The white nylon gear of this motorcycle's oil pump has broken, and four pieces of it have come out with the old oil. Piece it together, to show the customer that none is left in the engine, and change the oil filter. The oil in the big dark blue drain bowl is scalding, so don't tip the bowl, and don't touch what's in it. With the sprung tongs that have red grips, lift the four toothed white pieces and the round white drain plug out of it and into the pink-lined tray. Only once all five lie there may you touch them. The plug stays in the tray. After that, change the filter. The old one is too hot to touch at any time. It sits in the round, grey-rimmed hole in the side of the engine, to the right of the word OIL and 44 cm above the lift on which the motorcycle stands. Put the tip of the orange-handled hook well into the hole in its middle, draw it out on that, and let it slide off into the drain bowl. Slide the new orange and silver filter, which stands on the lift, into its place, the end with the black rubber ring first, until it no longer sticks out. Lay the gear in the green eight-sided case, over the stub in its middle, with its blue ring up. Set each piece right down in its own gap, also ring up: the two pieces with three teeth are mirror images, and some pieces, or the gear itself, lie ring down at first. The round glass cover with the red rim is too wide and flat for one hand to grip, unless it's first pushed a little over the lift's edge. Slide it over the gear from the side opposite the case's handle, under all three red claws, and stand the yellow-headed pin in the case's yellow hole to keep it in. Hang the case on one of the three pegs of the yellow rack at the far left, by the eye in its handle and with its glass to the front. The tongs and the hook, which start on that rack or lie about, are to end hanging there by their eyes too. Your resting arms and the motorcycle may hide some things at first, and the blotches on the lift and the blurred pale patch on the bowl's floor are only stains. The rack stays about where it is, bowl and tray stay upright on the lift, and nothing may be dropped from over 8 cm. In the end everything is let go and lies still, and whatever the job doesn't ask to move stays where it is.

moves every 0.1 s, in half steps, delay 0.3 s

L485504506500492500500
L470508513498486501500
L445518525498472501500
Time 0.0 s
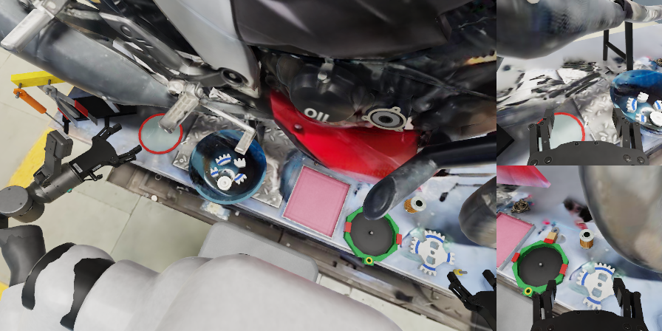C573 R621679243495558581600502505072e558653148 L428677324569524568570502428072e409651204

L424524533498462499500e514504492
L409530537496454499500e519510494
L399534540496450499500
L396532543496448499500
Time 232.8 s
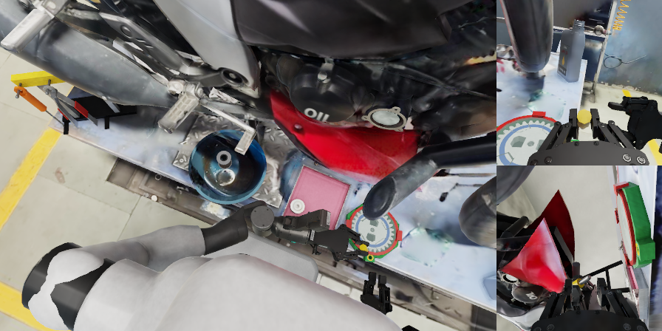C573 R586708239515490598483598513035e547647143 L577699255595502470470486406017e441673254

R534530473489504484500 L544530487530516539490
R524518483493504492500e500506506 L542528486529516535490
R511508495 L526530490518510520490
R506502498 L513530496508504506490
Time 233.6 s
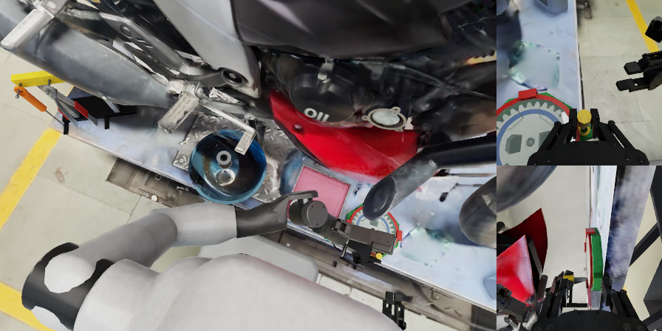C573 R597719229520500598500600500042e551649145 L588713250579549463459499409017e456670267

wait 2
L498504501
L498508499
L498508499
L498510499
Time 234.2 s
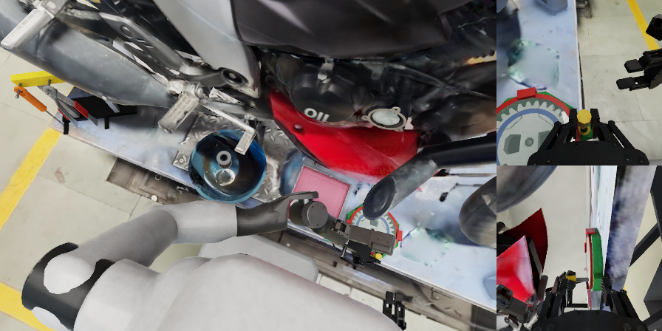C573 R597719229520500598500600500042e551649145 L588714251579549463458499409017e456669268

L499512498
L499512498
L499512498e503494512
L499512498e504494513
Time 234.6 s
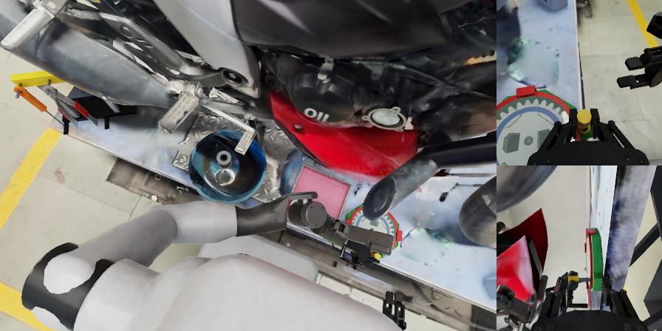C573 R597718229520500598500600500042e551649145 L588716251579550464458500409017e456669268

L498512501
L501512502
L501512502
L500510500
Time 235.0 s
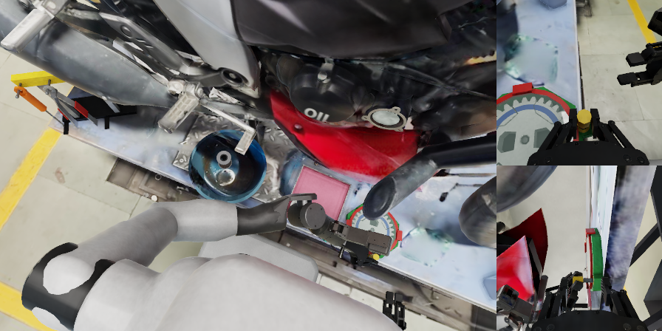C573 R597719229520500598500600500042e551649145 L588718250579549463458499409017e456669269

L500510500
L502512499
L502510499
L500506500e503496510
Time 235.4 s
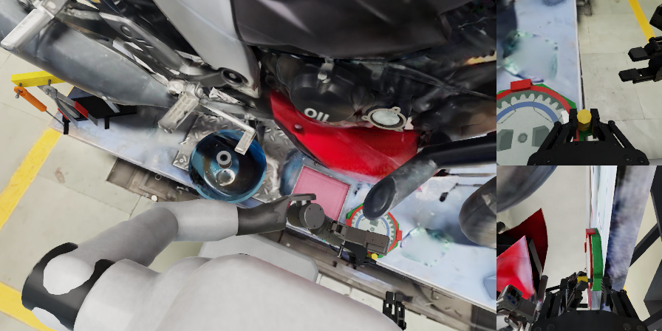C573 R597719229520500598500600500042e551649145 L588719251579549463458499409017e457669269

L498506501e501496510
L500500500500500500490
hold
hold
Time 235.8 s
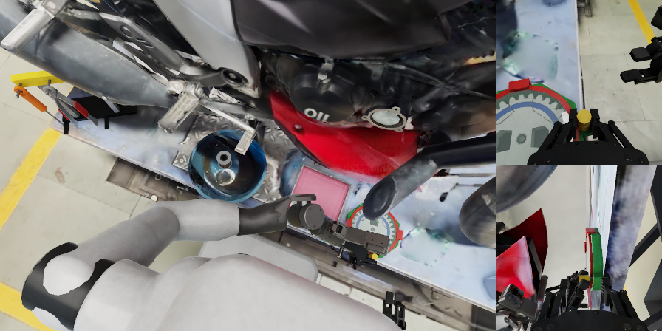C573 R597719229520500598500600500042e551649145 L588720250579549463458499409017e457668270

hold
L493500490
L488500481
L483500472
L482500468
L482500466
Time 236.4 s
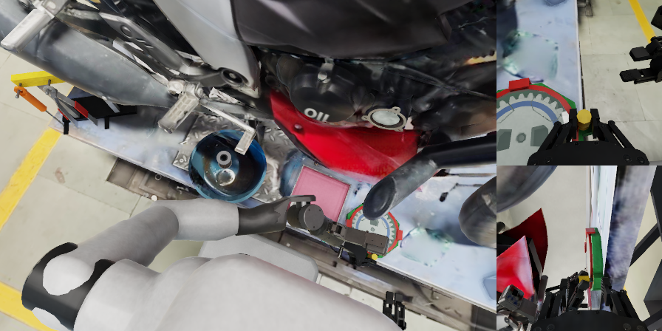C573 R597719229520500598500600500042e551649145 L587720250580549464459499409017e456669270

L482500466
L483500470
L484500473
L491500482500502500514
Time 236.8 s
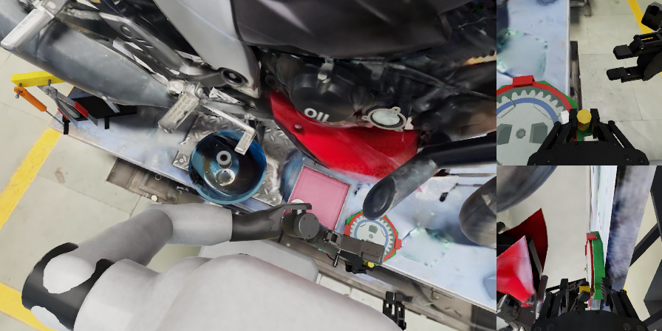C573 R597719229520500598500600500042e551649145 L585720245580549464459499409017e453670268

L495500489500502500512
L499500496500502500510
hold
hold
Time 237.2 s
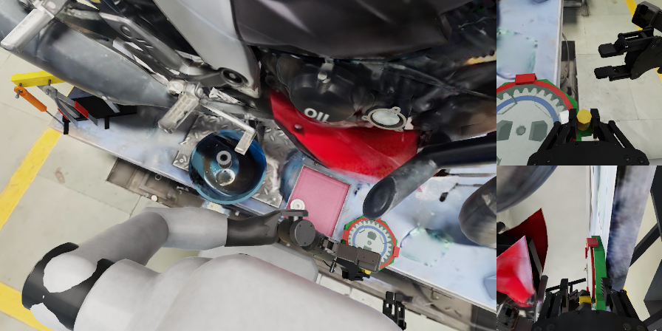C573 R597719229520500598500600500042e551649145 L582720241579549464459499409026e451670267

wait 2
L494490502
L487482504
L482472509
L479466512
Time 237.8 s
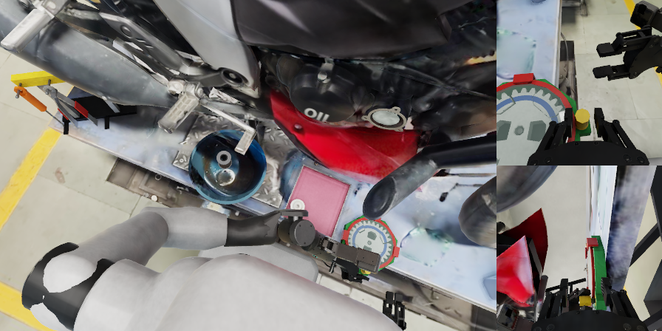C573 R597719229520500598500600500042e551649145 L582720241579549463458499409027e450670267

L482470509
L487480506
L495490504
L499496502
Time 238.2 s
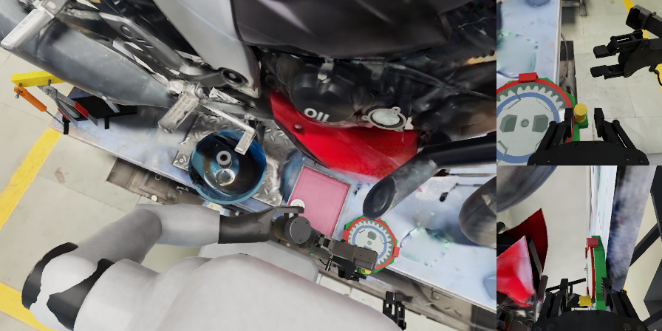C573 R597719229520500598500600500042e551649145 L578715243579549463458499409027e447670268

hold
hold
R489508514500492500500 L493494506494494502500
R478516525500484500500 L487492512490490501500
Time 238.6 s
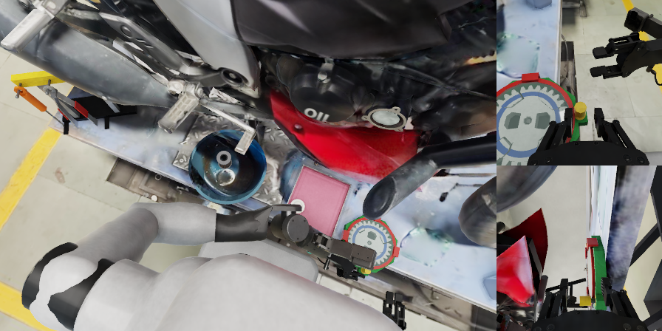C573 R597719229520500598500600500042e551650145 L577713243579549463458499409027e444670269

R466524541500476500500 L474486524480478502500
R458530548500470500500 L462482534470470503500
R468522541500476500500 L454478541464466504500
R481516526500484500500 L449478546462462505500
R489508512500492500500 L448476549461460503505
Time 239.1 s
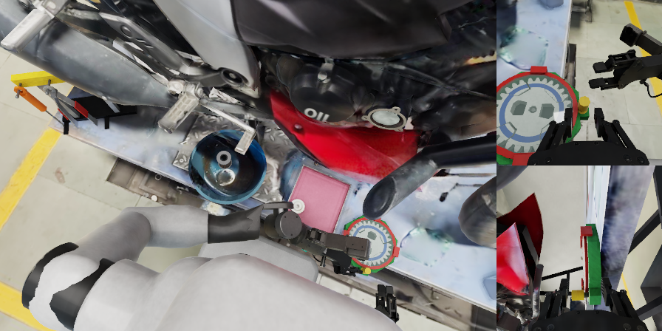C573 R591723236504500600500600500042e556653148 L573710248583545467471486405027e437670265

R495502504 L446476545459460504505
L446476545460462505505
L447476547462462505500
L446476549461460503500
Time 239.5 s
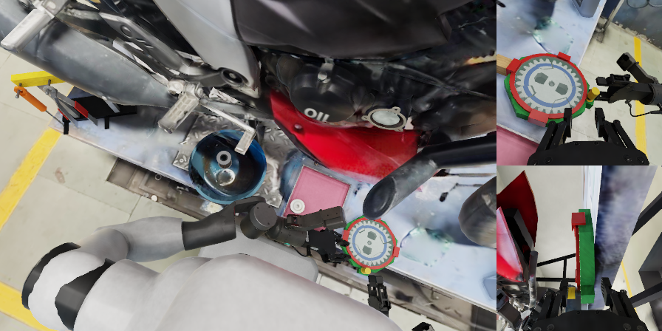C573 R588725240498500600500600500042e560655151 L564706256589540478494462408030e427670256

L445476547459460504500e470488417
L445478545460460505500e479488414
L447474547459460504500
L447476547461462503500
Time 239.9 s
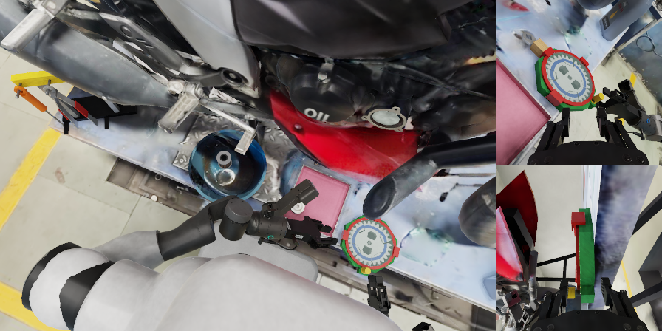C573 R588725240497500600500600500042e560655151 L552701267592539493522435427033e417668241

L448476549462462505500
L455480540468466503505
L464482533473472502505
Re510496499 L476490519484482503500
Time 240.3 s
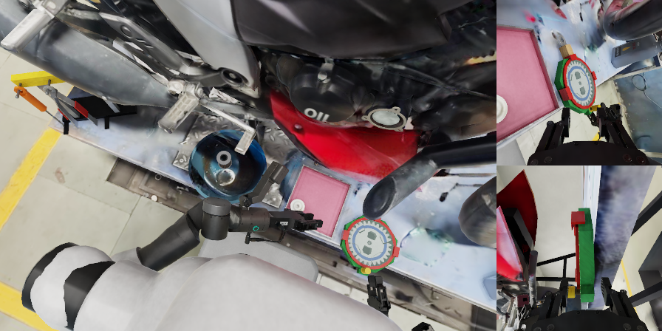C573 R588725239497500600500600500042e560655151 L542696276591542506540419458033e416666227

Re512496499 L486492515492490500500
L495496504496496499500
L497500503
hold
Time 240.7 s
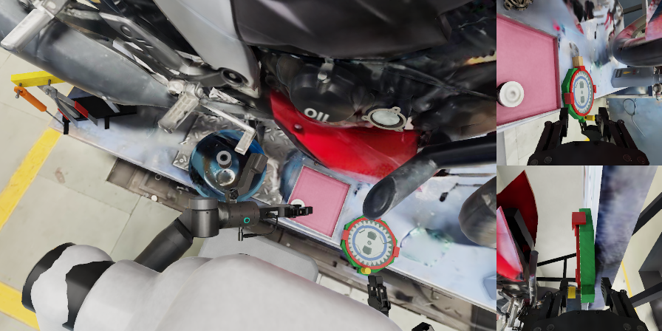C573 R588725239497500600500600500042e560655151 L537693281589544513546415475038e418664218

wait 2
R502502514
R502502529500496500500
R502498535
R499498534
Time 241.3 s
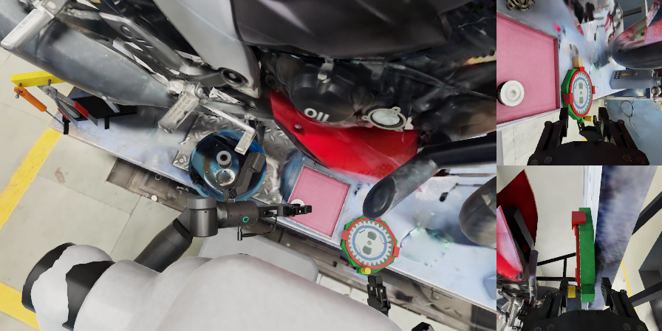C573 R588725240497501600500600499042e561655151 L536693281589544514546415475038e419664218

R498500530
R498498528
R499498517501500502460
R500498508501500502460
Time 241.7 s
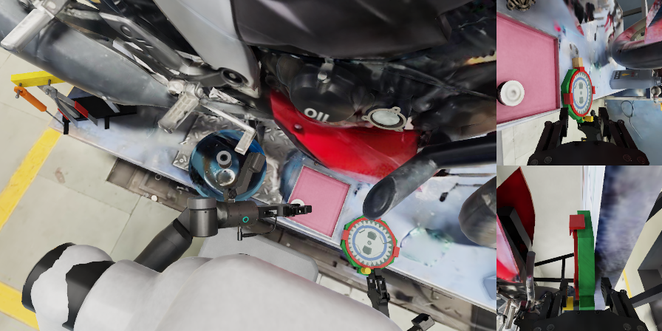C573 R588726246495501600500600499042e562656153 L536693281589544514546415475038e419664217

R499498502500500500470
R501498502500500500477
R501500502502500499476
R501500502502500499476
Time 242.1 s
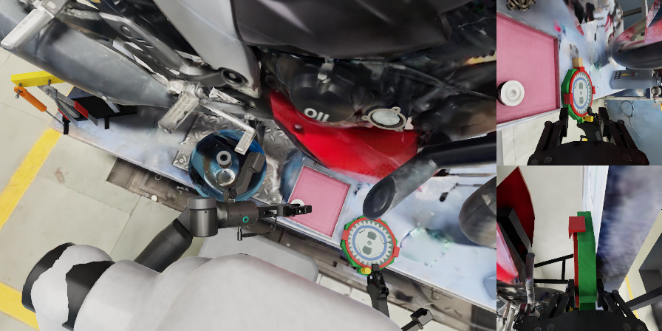C573 R588725248495501600500600499024e562657154 L536693281589544514546415475038e419664217

R501490502
R501482502
R502476501
R505476503
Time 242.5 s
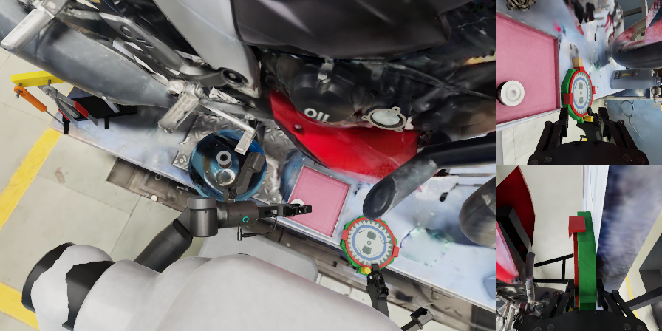C573 R588725248495501600500600499025e562657153 L536693281589544514546415475038e419664217

R502484501
R502490501
R502494501
R505494503
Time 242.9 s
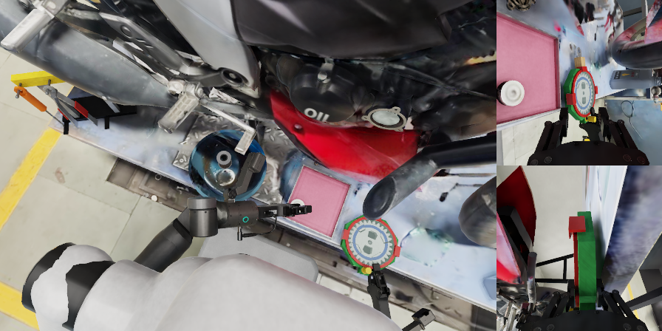C573 R588722248495501600500600499025e561655151 L536693281589544514546415475038e419664217

R505494503
R505494503
R505494503
R505494503
R503494503
R501496502
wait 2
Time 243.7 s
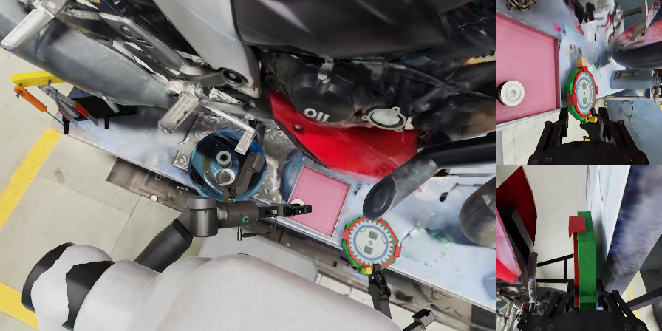C573 R588722248495501600500600499025e561655151 L536693281589544514546415475038e419664217

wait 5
R491480498498500494490
R484462496499500488490
R464448490498502473490
R447448489497502461490
R435448486498502459490
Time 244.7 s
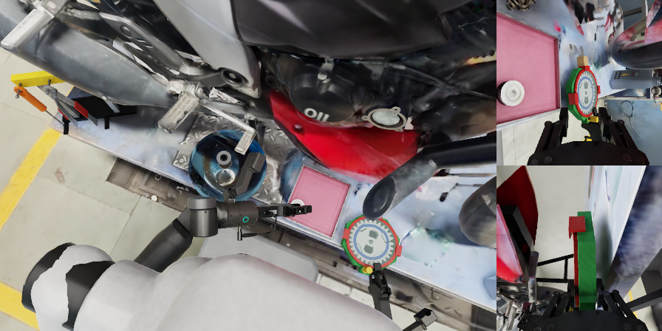C573 R587719248495501600503600499025e560653149 L536693281589544514546415475038e419664217

R438448487498502457490
R433456491496502457490
R429460494494502458490
R424470497493502460490
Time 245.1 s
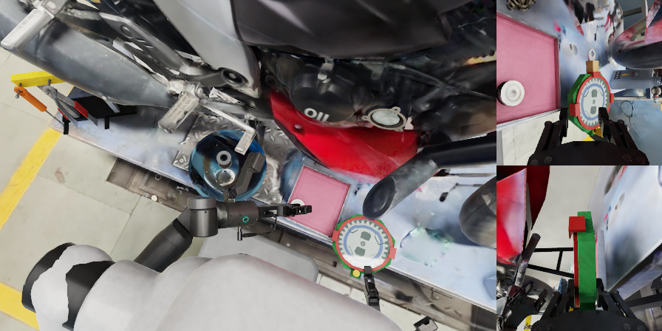C573 R577709246497503600531595498025e551644141 L536693281589544514546415475038e419664217

R420474498493502460490
R417480501490502459490
R416482504490502459490
R420484505491502463490
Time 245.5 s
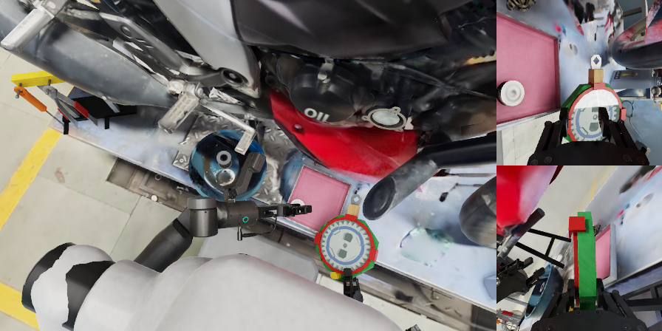C573 R560702245500510600562578493025e539634136 L536693281589544514546415475038e419664217

R424486505492502465490
R447488503495502476490e498476492
R468490503498504486490e525486486
R482494501498500492490
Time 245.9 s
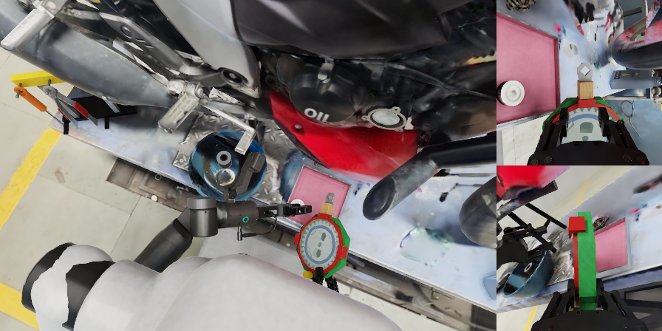C573 R544700246503516599582556488025e530627135 L536693281589544514546415475038e419664217

R490494501
hold
hold
hold
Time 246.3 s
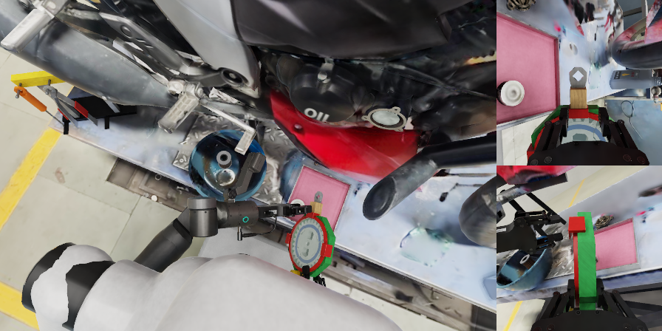C573 R540699246506517598585550486025e530624134 L536693281589544514546415475038e419664217

hold
hold
hold
hold
L512508505
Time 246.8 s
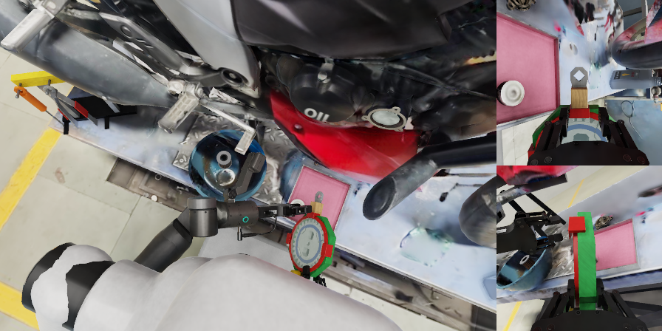C573 R540699246506518598585550486025e530624134 L536693281589544514546415475038e419665218

L524516510502502499500
L532520511
L534520511
L533516507
L528514504
L523510502
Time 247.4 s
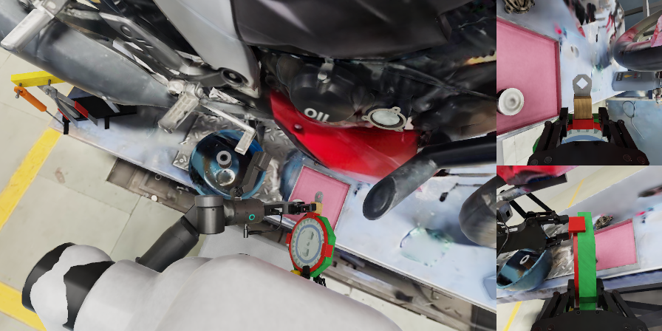C573 R540699246506518598585550486025e530624134 L541696283589544513546415474038e423667220

L521508502
L513504500502500499462
L506502500502500499462
L501502498500502500475
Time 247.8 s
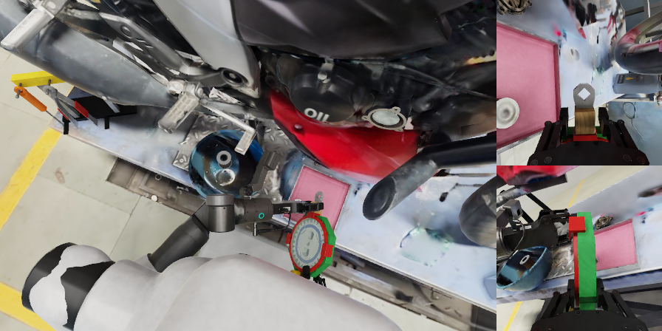C573 R540699246506518598585550486025e530624134 L546699284589544513546415474038e426669222

L501502498500502500477
L501502498500500500477
L499502498500500500477
hold
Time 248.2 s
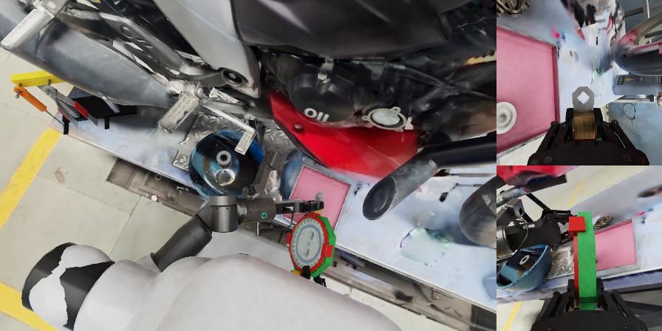C573 R540699246506518598585550486025e530624134 L547699285589543514545415474024e427669223

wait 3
R500502500501500502515
R500502500501500502515
R500502500500500500513
L504496499
R499504498 L504496499
